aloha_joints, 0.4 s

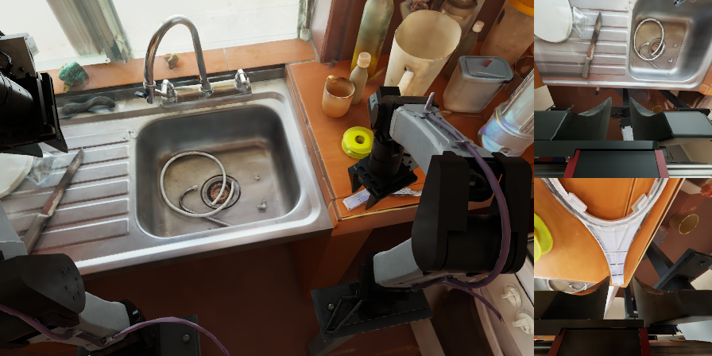R joints -13 81 52 -61 9 61, 202 -271 232, -2 -15 -99, -96 -28 6, 46. L joints 12 87 109 -88 5 9, 276 281 461, 43 1 -90, 4 -100 1, 35. Camera -116 13 907, 51 -11 -85, -20 -98 0
[0.214, 1.515, 1.908, -1.529, 0.084, 0.156, 0.40, -0.222, 1.405, 0.902, -1.056, 0.150, 1.056, 0.53]

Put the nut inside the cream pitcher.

[0.214, 1.515, 1.908, -1.529, 0.084, 0.156, 0.40, 0.033, 1.499, 1.107, -1.118, 0.204, 1.123, 0.54]
